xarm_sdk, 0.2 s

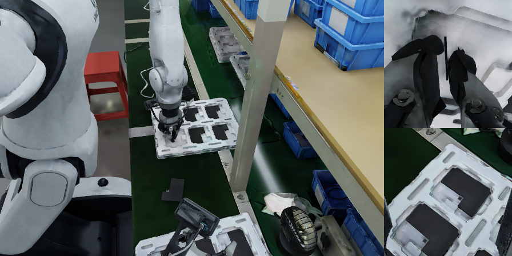R 317 -389 174, 67 64 -38, 69 -72 0, 81. L 290 84 14, 0 -1 -100, 94 35 0, 4. Camera 218 -654 726, 14 73 -67, 98 -19 0
right.set_servo_cartesian([317.3, -389.0, 174.1, -179.8, -67.9, 43.5])
right.set_gripper_position(575)
left.set_servo_cartesian([289.8, 84.5, 13.5, -179.7, 0.3, 110.3])
left.set_gripper_position(26)

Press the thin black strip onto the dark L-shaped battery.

right.set_servo_cartesian([317.3, -389.0, 174.1, -179.6, -67.8, 43.4])
right.set_gripper_position(568)
left.set_servo_cartesian([290.3, 84.5, 13.7, -179.7, 0.3, 110.3])
left.set_gripper_position(0)
